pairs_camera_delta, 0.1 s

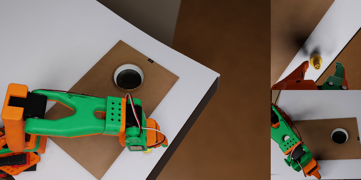R 22 110 522, 12 44 89, 99 -5 -11, 46. Camera 545, 0 -45 -89

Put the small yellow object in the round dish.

position x=+0 y=+2 z=+5 rotation rx=+0.0 ry=-0.1 rz=+0.1 grip=-1
